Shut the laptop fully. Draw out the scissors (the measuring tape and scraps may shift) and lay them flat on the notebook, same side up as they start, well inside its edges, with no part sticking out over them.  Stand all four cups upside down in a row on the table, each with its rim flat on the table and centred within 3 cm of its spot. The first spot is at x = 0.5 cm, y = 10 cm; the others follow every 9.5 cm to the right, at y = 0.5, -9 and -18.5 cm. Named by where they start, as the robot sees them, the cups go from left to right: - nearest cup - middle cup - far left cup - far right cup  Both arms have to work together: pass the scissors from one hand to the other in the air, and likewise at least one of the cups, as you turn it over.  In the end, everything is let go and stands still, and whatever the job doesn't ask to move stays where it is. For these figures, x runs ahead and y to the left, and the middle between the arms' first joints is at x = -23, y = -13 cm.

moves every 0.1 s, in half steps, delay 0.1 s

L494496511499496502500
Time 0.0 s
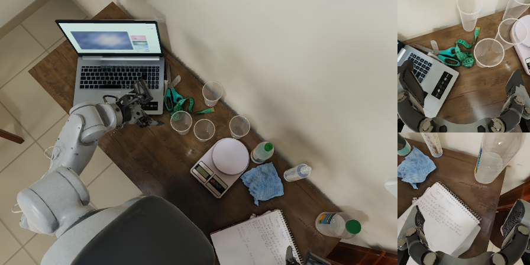C576 R587765219539559571589497454121e496753139 L467762339571559539547502412121e385747247

L491492523497492500500
L483480547497486500460
L474476563495480504460
L479478552498484503460
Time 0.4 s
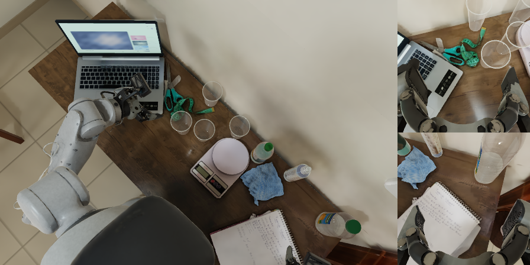C576 R587765219539559571589497454121e496753139 L464760345567561543554500416100e386748252

L482476551497484500460
L477476558494480501460
L473470570496478502460e487488568
L483478547499486502460e475482551
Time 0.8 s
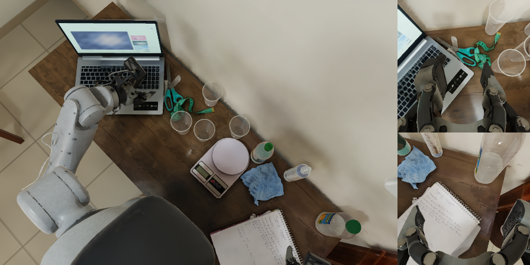C576 R587765219539559571589497454121e496753139 L459756356559564549565498424041e388749261

L481482546498488503466
L477480555495482504481
L475472568495478504500
L483478547496486502500e474470553
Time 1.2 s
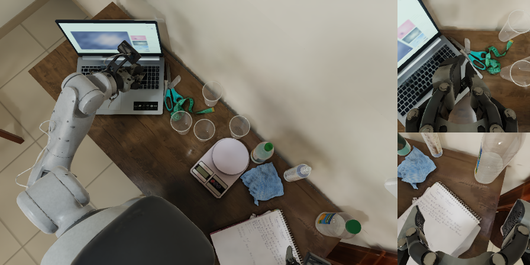C576 R587765219539559571589497454121e496753139 L454752367552567553574497433000e386746272

L483480547496486502500e464462553
L474482555495482506500
L474476565495480504500
L484480545497488500500e481464546
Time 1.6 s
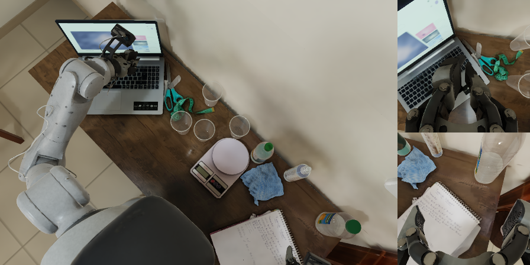C576 R587765219539559571589497454121e496753139 L450749376544570556581496441000e383741282

L483482547496486502500e474454545
L473484557495482506500
L471478566494478505500
L481482546496486502500e485454541
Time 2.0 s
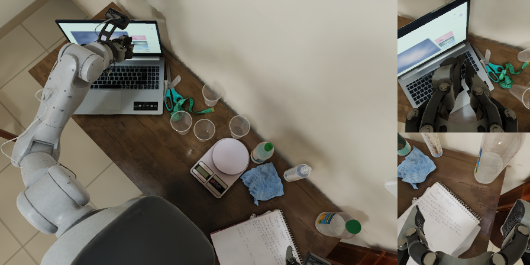C576 R587765219539559571589497454121e496753139 L445745388535573559588496453000e380733293

L483488547498486503500e480448537
L470496557495480506500
L467494568494478505500
L480490545496486502500
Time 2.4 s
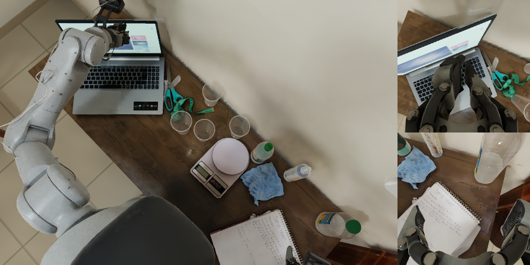C576 R587765219539559571589497454121e496753139 L440743398526575560594496465000e379724302

L480496545496486502500e495454531
L475504558496482502500e500446537
L462504572494478505500
L477502545495484504500
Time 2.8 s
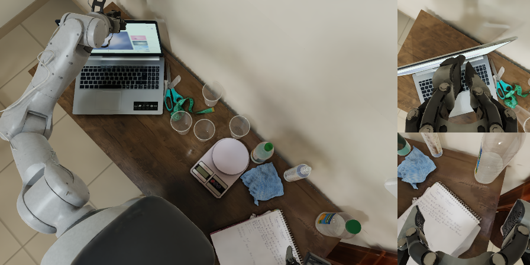C576 R587765219539559571589497454121e496753139 L435743409517578560597496477000e381716308

L481498543496486502500
L478502546496486502500
L477504548496484502500e527476527
L484504538497488500500e523478522
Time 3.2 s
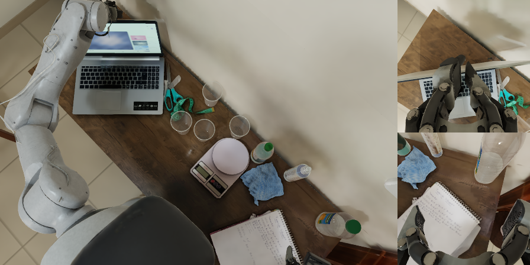C576 R587765219539559571589497454121e496753139 L430743417510580559599498486000e385713314

L487500528499492502500
L489498522499492502500
L494500518497494500500
L495502516497494500500
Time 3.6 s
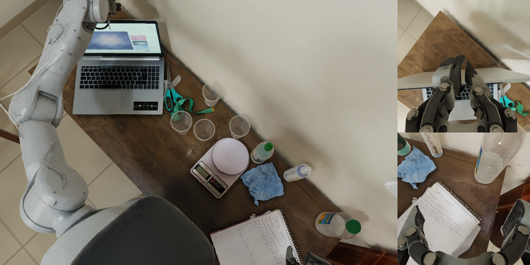C576 R587765219539559571589497454121e496753139 L427744424505581558600499494000e390710317

L495500514
L496502512500496500500e504486508
L494502511e502486507
L492500511499496502500
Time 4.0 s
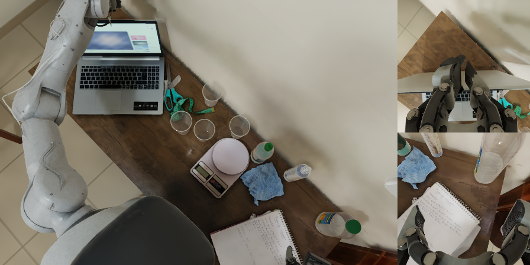C576 R587765219539559571589497454121e496753139 L427745426503582558600498497000e392708319

L494498508
L498500506
L498502506
hold
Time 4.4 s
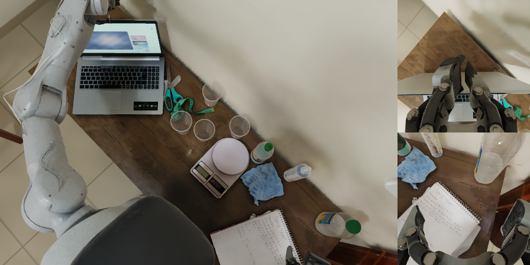C576 R587765219539559571589497454121e496753139 L425745428502582557600499498000e393707320

hold
hold
hold
L500510500
L502520501
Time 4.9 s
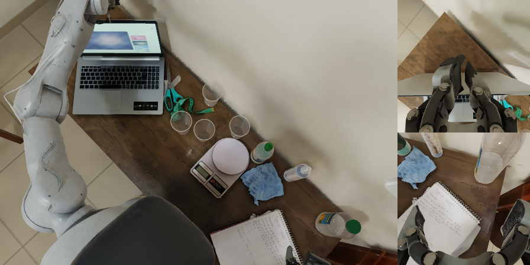C576 R587765219539559571589497454121e496753139 L425745428502582558600499498000e394708320

L500542500
L500556497
L498560476497498500500
L498556459496498499500
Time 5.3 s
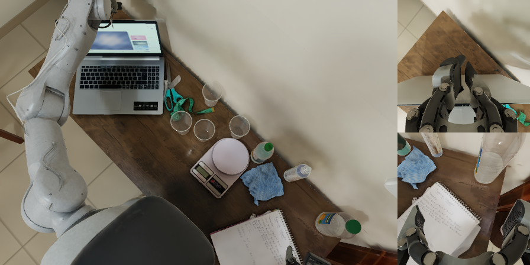C576 R587765219539559571589497454121e496753139 L426753428502582558600499498000e393710319

L497534440494500501500
L493516428494500501500
L495514426493502502500
L496516425492502504500
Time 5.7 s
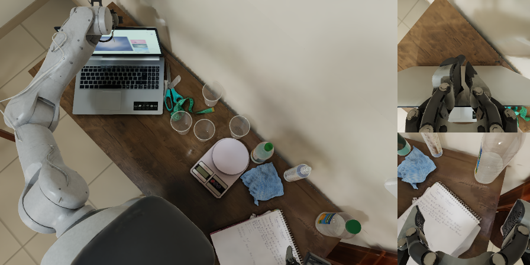C576 R587765219539559571589497454121e496753139 L426757417502583556600498499000e385712313

L495516422490500503500
L497514420492502501500
L498510446
L496514448494500501500
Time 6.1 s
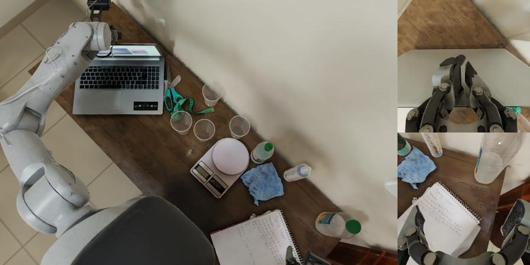C576 R587765219539559571589497454121e496753139 L425759403502585552600499499000e376711307

L497520436494500501500
L499526424492502501500
L499520447494502501500
L500526450494500501500
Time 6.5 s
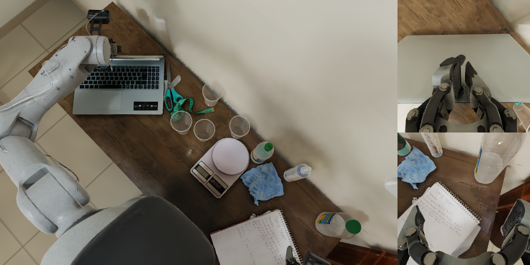C576 R587765219539559571589497454121e496753139 L425762392501587550600499499000e371712303

L498532442
L501542428493500500500
L500530450493500500500e485504477
L499534457493502500500e488504479
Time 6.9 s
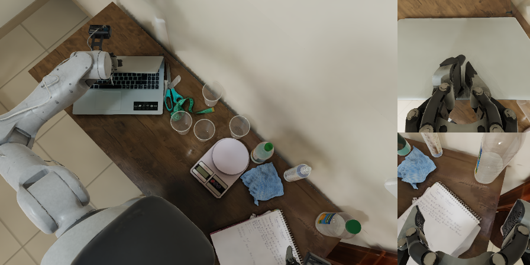C576 R587765219539559571589497454121e496753139 L425768381501588547600499499000e367715296

L498542452494502501500
L498554439493500500500
L499538457
L499542464494500501500
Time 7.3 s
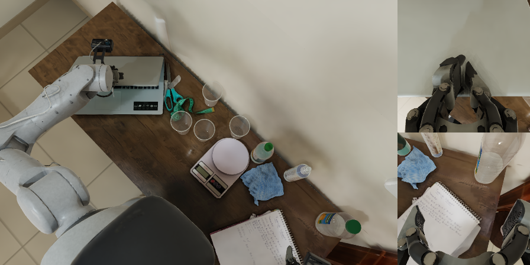C576 R587765219539559571589497454121e496753139 L425775373502590544600499499000e365717291

L500552463494500501500
L500568450490500500500
L499546464493500500500e507534470
L500546473e513538469
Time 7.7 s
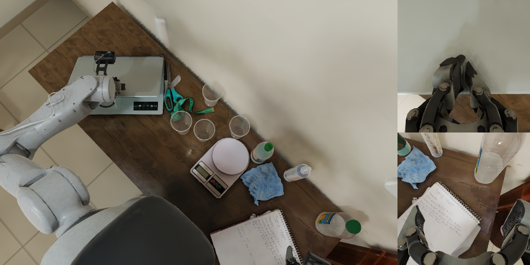C576 R587765219539559571589497454121e496753139 L424786365501591540600499499000e365722286

L505556474496500499500
L502564467493500500500
L500538480
L498532489e517530477
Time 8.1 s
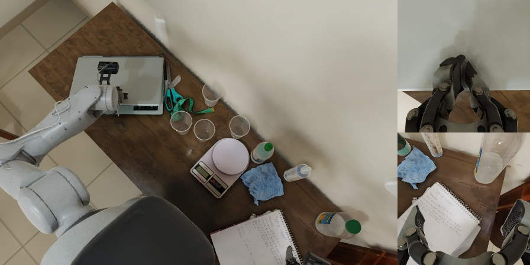C576 R587765219539559571589497454121e496753139 L425796360501593538600499499000e367728281

L499534492497500500500e521536475
L502536487
L502526494
L501520496
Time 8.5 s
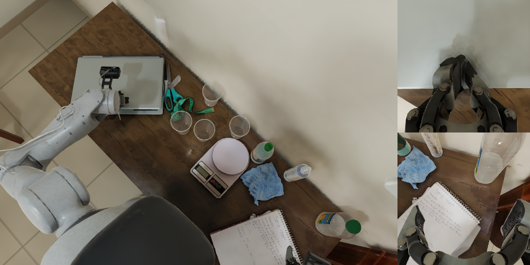C576 R587765219539559571589497454121e496753139 L425802358501593537600499499000e370733277

L499518494
L500514497e515522483
L500514497e519524481
L501512498
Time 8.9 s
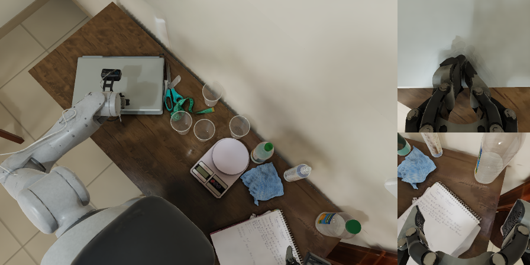C576 R587765219539559571589497454121e496753139 L424805357501593537600500498000e372735275

L500510500
L500506500
L501506498
L501508498e513514489
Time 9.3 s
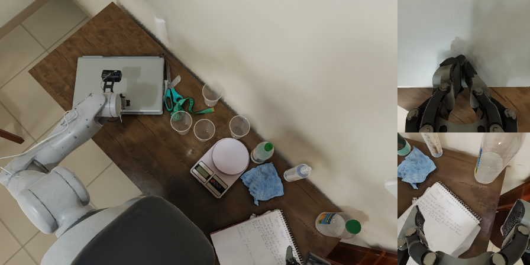C576 R587765219539559571589497454121e496753139 L425807357501593536600499499000e373737274

L498506499e511514488
L500504497
L498504496
L498504496
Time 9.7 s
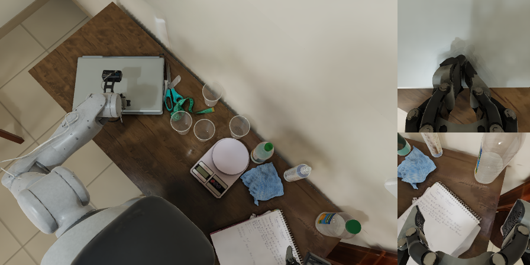C576 R587765219539559571589497454121e496753139 L425807357501593537600499499000e375739273

L500504497
L500504497
L498504496
L500504497
L500502497
L500502497
L500502497
L500502497
L500504497
L500504497
L500506497
L500506497
L498508496
L498508496
L498508496
L498508496e509510492
L499508494e509510492
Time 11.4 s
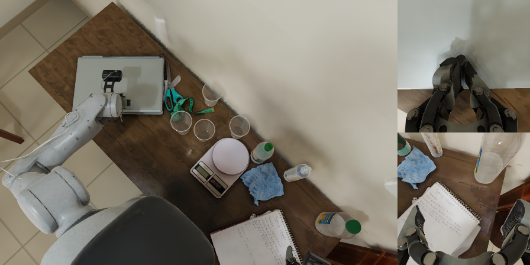C576 R587765219539559571589497454121e496753139 L425807358502593538600499499000e375739273

L498508493
L498508493
L498508493
L498508493
L498508493
L498508493
L498508493
L498508493
L498508493
L498508493
L498508493
L502496497
L504484501
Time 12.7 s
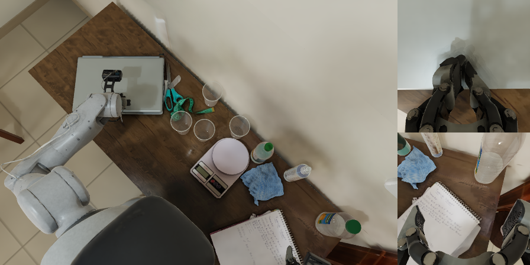C576 R587765219539559571589497454121e496753139 L425807358501593538600499499000e376740272

L523468517499498504500
L539454534502498507500
L557458547505500506540
L562470548504500505540
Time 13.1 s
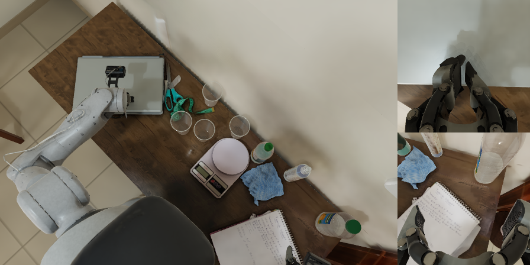C576 R587765219539559571589497454121e496753139 L429802360497593536600502501004e378739279

L560478544505500504540
L558484545505500504540e556508549
L561494545502500504540
L568496545502500504529
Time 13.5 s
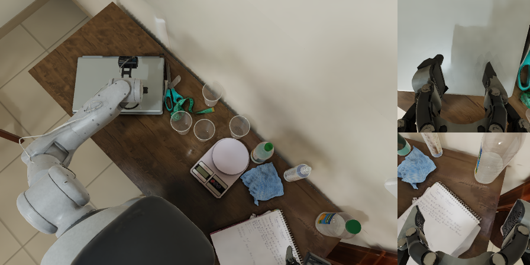C576 R587765219539559571589497454121e496753139 L440800368494593537600506502063e387740290

L548494533503500502512
L548494533503500502500
L555498540502498504500
L564496542e581504528
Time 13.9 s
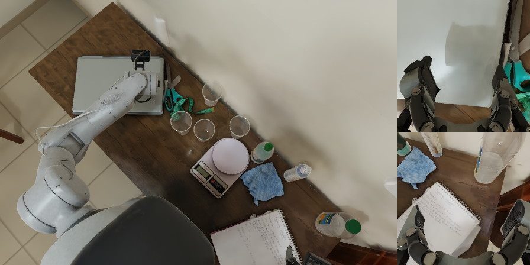C576 R587765219539559571589497454121e496753139 L450800375491592538600509502083e399740297

L546494532502498501500e564506515
L539496524
L534494525503498502500
L531494523
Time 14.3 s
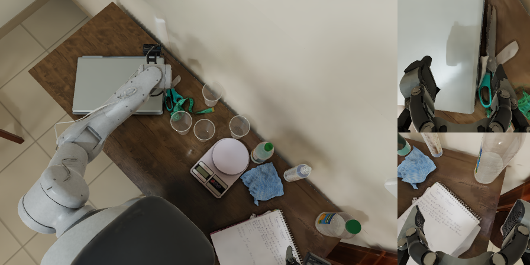C576 R587765219539559571589497454121e496753139 L459801381489592538599511504083e411741301

L526494519
L520496517
L517496515
L508496509e524504495
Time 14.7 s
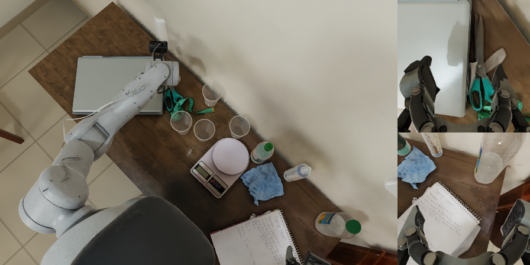C576 R587765219539559571589497454121e496753139 L463801383488592538599512504083e416740303

L507494508502500501500e524506495
L510496507
L510496510
L511494513
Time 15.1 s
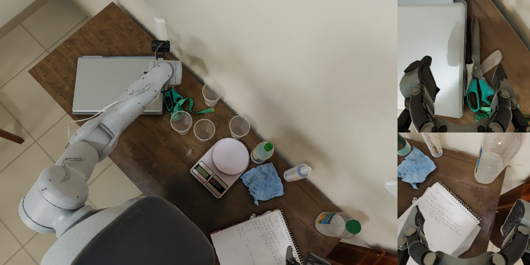C576 R587765219539559571589497454121e496753139 L465801384487591538599512504083e420740302

L509496512502500501500
L507496508
L504494505e511502496
L501494506
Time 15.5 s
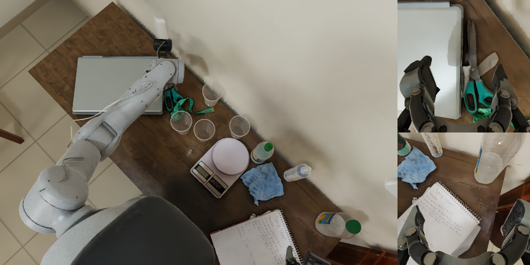C576 R587765219539559571589497454121e496753139 L467801386486591539599513504083e422740303

L500496503
L498496503
L499496504
L500496503
L499498502
L490500503502500504500
L484502505504500508500
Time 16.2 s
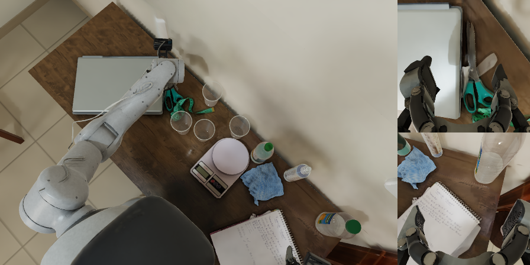C576 R587765219539559571589497454121e496753139 L467800386486591539599513504083e423740302

L469508505507502515500
L456512505507504520500
L451520506508504523500
L455526507508504523500e503514482
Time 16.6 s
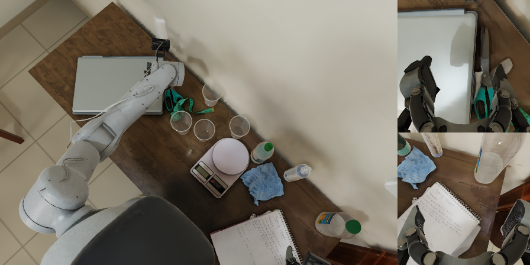C576 R587765219539559571589497454121e496753139 L460801388478587544597523503083e422741302

L469536502505502516500e514516478
L485542494501500508500
L491534496
L497528498
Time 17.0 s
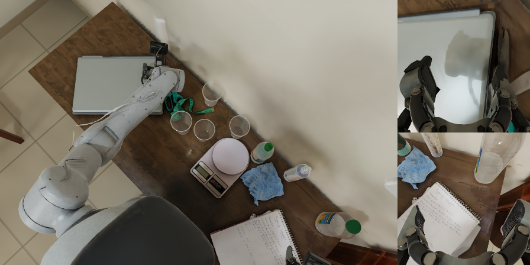C576 R587765219539559571589497454121e496753139 L454807389470582548594533503083e423742299

L505520496
L508512496
L516504499e523506489
L518502499e528504489
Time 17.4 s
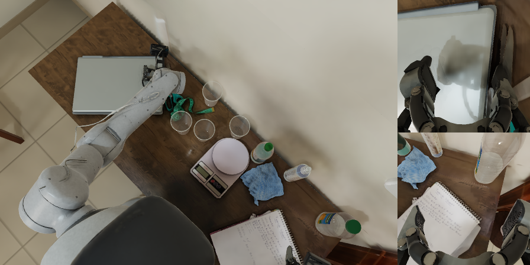C576 R587765219539559571589497454121e496753139 L454810389469582547594534503083e424743299

L522498497
L518492499
L520486500498502496460
L521482498496502492460
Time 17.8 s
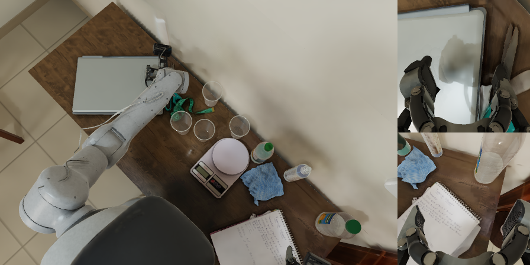C576 R587765219539559571589497454121e496753139 L458809388469583547594533503077e429743298

L528478499495504484463
L532476501493504480482e505504494
L532484501493504480493e509504494
L532492497493502480500
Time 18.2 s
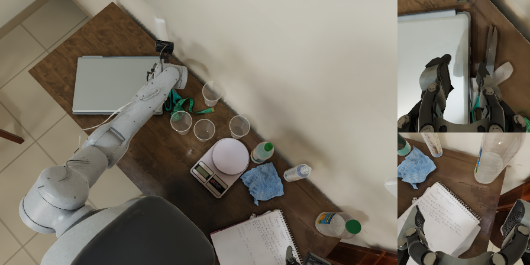C576 R587765219539559571589497454121e496753139 L463805388480588544597523499035e429743298

L530494497495502484500
L518494499497502490500
L518496499496502492500
L517496500496502492500
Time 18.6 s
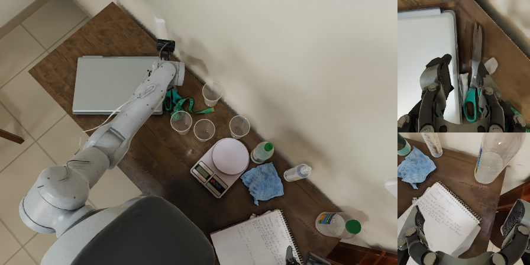C576 R587765219539559571589497454121e496753139 L468805388489591541599513497034e430743297

L516496499497502490500
L514498498496502492500
L512498497498502493500
L512498497498502493500
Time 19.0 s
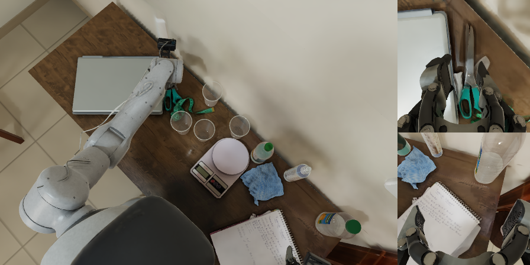C576 R587765219539559571589497454121e496753139 L471804388495592539600508495034e430743298

L512498497498502493500
L507500498
L506500499
hold
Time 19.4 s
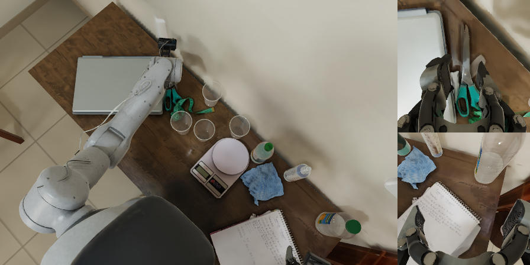C576 R587765219539559571589497454121e496753139 L473804387498593538600504494034e430743298

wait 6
R496500505 L500508500
R494500508 L500514500
R479500529 L501524498
R468498546501498498500 L501530498
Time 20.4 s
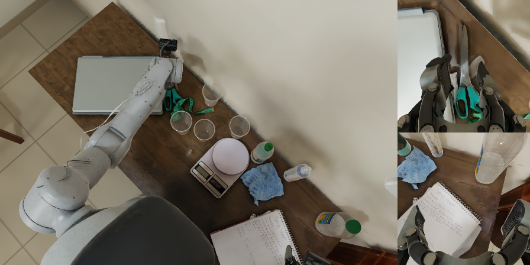C576 R587765220539560570589497454121e496753140 L473805387498593538600504494034e431743298

R457496562504494495500 L501530498
R455496564503492492500 L498526499500498500500
R451498566505492494500 L500522500
R453498564504490491500 L500520497
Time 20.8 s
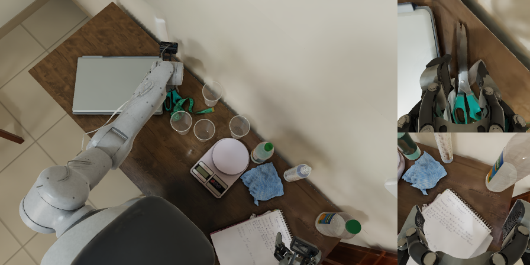C576 R579765231539557572590493457121e492754143 L473811387498592538600504494034e432743297

R451498563506488489500 L498514499
R451498563506488489500 L500512500
R464500543503492492500 L500508500
R462500544503490492500 L500508497
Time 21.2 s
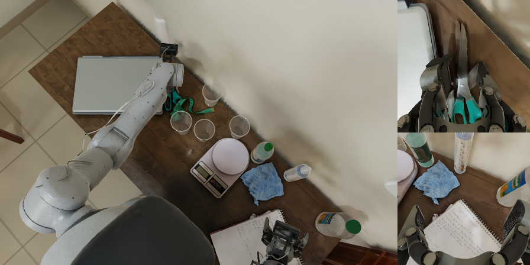C576 R571764243538552576592487463121e489754145 L473813388498592538600504495034e433743297

R459498552504490488500 L500508497
R449500562506486489500 L498508496
R463502540505490494500 L498510496
R464500538503492492500 L498508493497500500489
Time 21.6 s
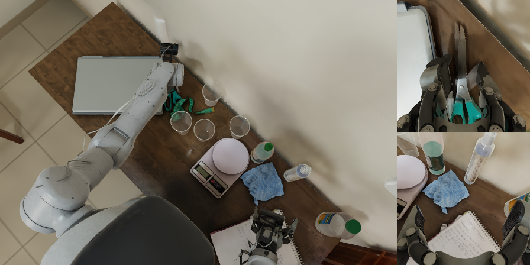C576 R564764252537547580593481468121e487754145 L474813388498592539600504495034e433743297

R457498545502490487500 L498508493497500500489
R443498557504486488500 L495508494498500503492
R444498556504486488500 L495508494498500503495
R444494556505486486500 L495508494
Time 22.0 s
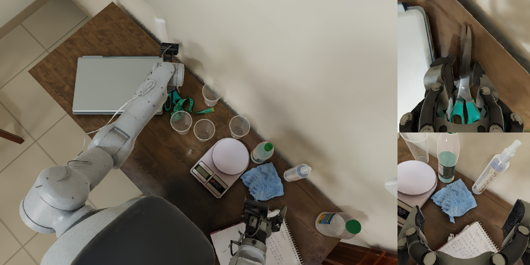C576 R555763262535542584593473475121e487754146 L474813388499592539600504494024e433742297

R448494551505488486500 L494508495
R446494550504488488500 L494508495
R445494551502486487500 L494508495
R452494544504488488500 L494508495
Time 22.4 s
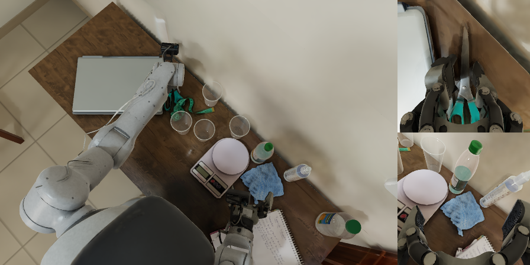C576 R544762272531536588592465482121e488755147 L474813388499592538600504494022e433742297

R452494544504488488500 L494508495499498502495
R449496549504488488500 L494508495499498502495
R459494539504490491500 L495508494
R459494539503490490500 L494508495
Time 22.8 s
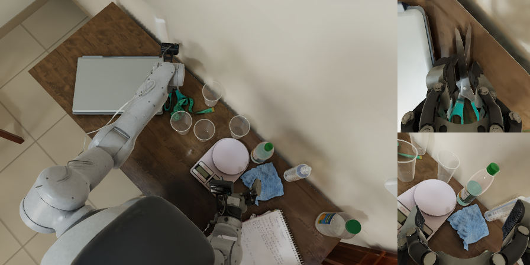C576 R536761280528532591590458487121e490756149 L474813388498592539600504495018e433742297

R453492547503488485500 L494508495
R461494536504490491500 L494508495
R464494536503492492500 L494506495499500502482
R461494543504492488500 L494506495499500502482
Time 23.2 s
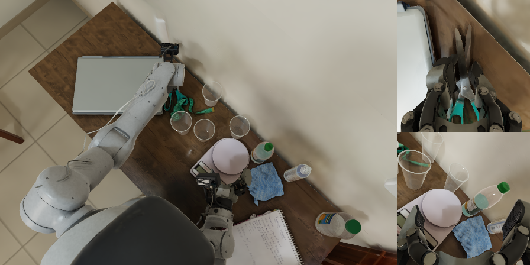C576 R527760288523528593587450493121e493758154 L474813388498592539600504495018e433742297

R454492553504488488500 L494500501502500501483
R461496553504488488500 L494494505505500504483
R469494552506490489500 L494482515514500505483
R475496551504490491500 L497470525518500506490
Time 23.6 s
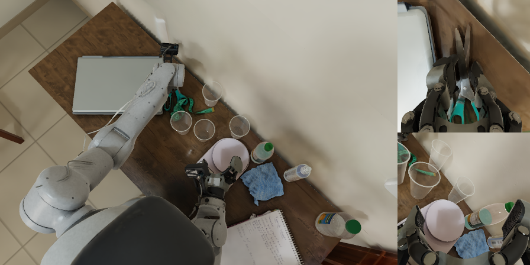C576 R520759296519524595583444497121e495759159 L474813388498592539600505495018e433743297

R482498549503492490500 L501462528525500503490
R484498545503492490500 L503456530530500503490
R485498541503492492500 L503456522531502498490
R487496538503494492500 L504456518531502495490
